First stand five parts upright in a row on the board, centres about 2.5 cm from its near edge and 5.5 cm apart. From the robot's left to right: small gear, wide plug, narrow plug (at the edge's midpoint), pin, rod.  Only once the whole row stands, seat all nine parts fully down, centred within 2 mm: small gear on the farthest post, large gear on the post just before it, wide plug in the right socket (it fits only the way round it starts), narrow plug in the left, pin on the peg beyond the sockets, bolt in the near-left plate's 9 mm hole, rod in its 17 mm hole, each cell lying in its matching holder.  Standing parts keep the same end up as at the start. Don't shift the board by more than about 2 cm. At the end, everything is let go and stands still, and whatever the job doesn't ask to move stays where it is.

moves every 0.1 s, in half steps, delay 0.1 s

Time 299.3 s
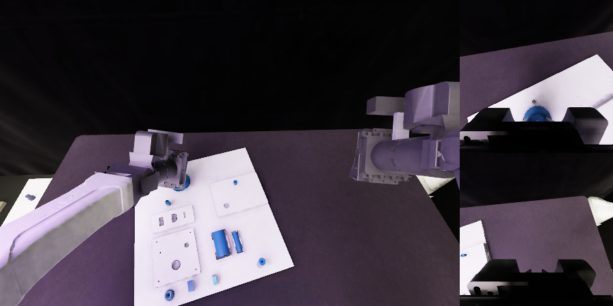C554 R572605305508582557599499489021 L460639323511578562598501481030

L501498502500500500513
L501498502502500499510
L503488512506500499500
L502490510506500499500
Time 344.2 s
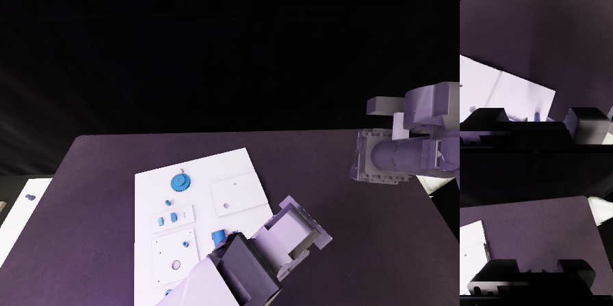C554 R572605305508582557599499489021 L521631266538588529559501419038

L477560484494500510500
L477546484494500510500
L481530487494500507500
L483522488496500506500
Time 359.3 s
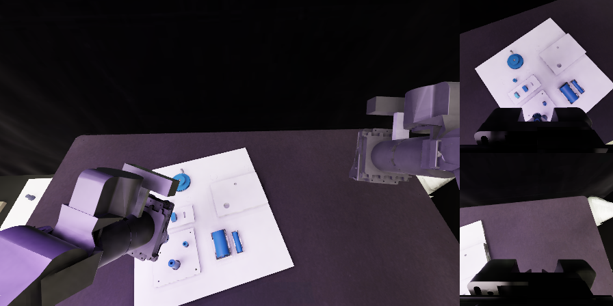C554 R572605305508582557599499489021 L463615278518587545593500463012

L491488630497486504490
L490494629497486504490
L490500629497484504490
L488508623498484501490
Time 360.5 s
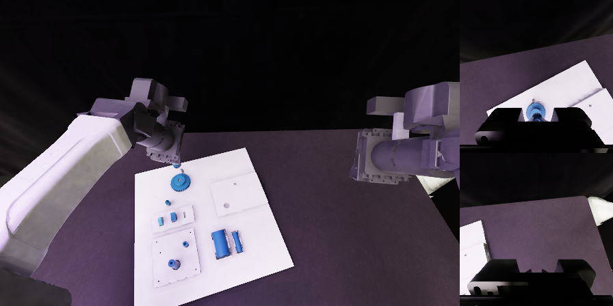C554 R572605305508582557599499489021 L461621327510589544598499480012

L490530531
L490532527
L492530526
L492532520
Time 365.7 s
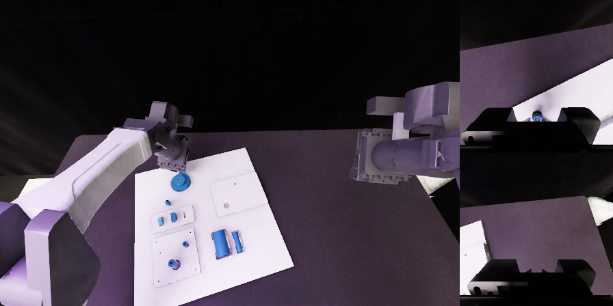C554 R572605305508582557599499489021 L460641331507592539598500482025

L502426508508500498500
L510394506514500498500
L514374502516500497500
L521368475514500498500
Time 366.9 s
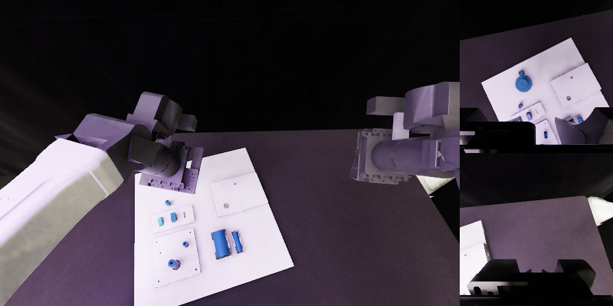C554 R572605305508582557599499489021 L469614300507592538598501480073

L540466370507494497500
L539472373506494495500
L537478376505492496500
L528484400505492496500
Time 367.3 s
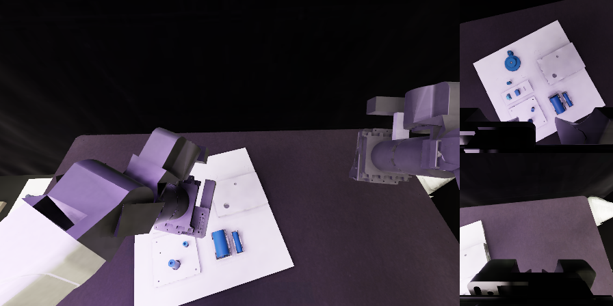C554 R572605305508582557599499489021 L476611279507593537598502479073

L521486424506492495500
L511486457506492495500
L503486479505494497500
L500486491505496497500
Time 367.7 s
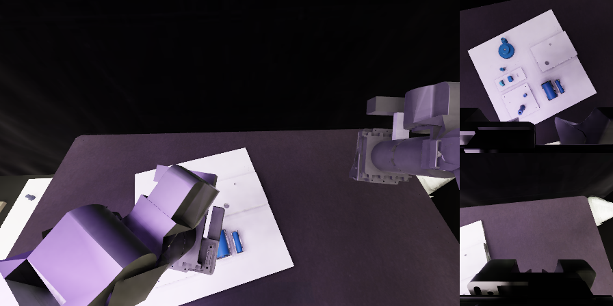C554 R572605305508582557599499489021 L480610268506592538598501481073

L500488491505498497500
L503488492505500497500
L502488490505500496500
L501488493
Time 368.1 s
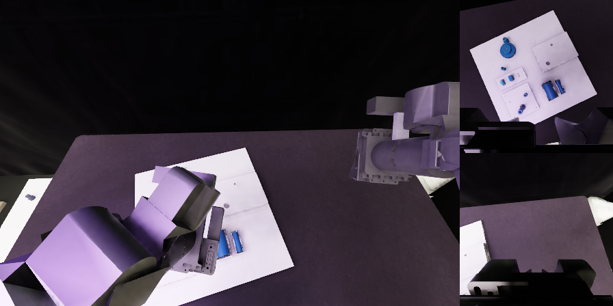C554 R572605305508582557599499489021 L480610267505592538598502482073

L500492496
hold
hold
hold
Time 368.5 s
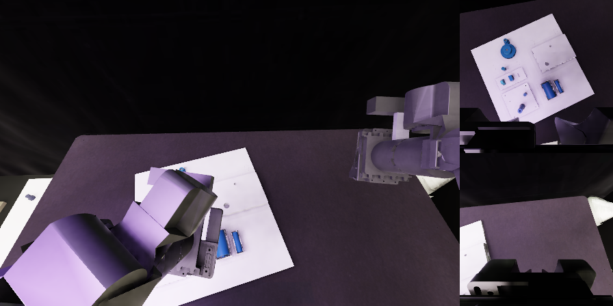C554 R572605305508582557599499489021 L480608267507592540598500483073

hold
hold
hold
hold
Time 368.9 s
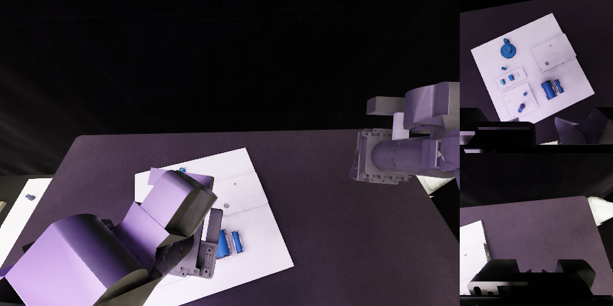C554 R572605305508582557599499489021 L480609267506592540598501483073

hold
hold
hold
hold
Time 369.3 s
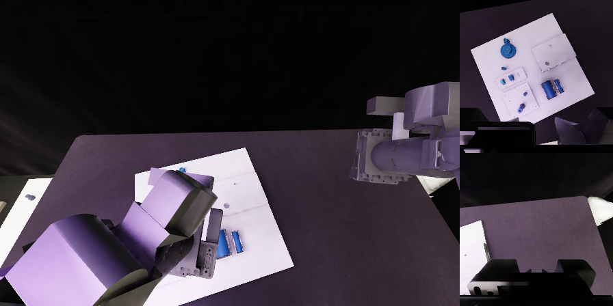C554 R572605305508582557599499489021 L480609266506592540598501483073

hold
hold
hold
hold
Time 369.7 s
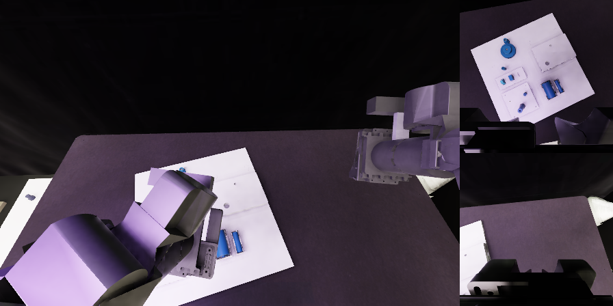C554 R572605305508582557599499489021 L480609266506592540598501483073

done
